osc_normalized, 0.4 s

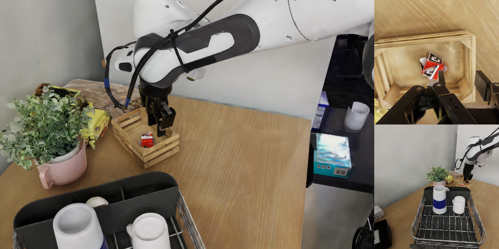R 736 -210 93, 4 0 -100, -72 70 -2, 44. Camera 477 502 736, 19 -74 -64, -97 -25 0

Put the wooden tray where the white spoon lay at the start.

[0.004, 0.041, -0.034, -0.006, 0.008, 0.033, 0.00]
